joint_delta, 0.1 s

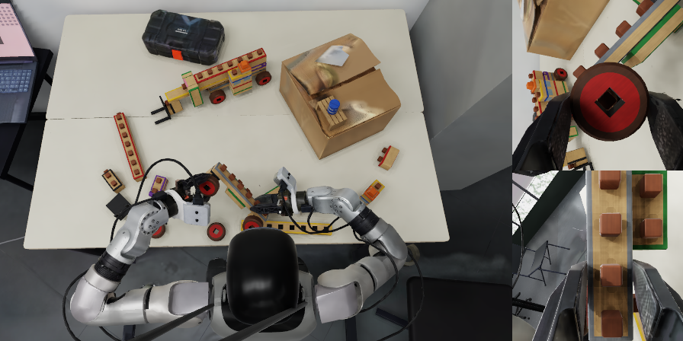R joints -42 -55 35 -16 91 45 26, 228 10 129, 1 96 -27, 71 -19 -68, 31. L joints 8 87 28 -38 -25 4 -44, 256 124 207, 51 -65 -56, -68 9 -73, 51. Camera 14 3 1034, 32 0 -95, -2 -100 -1

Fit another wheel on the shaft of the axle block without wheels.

R500500500500500500500469 L493507468510506492525460
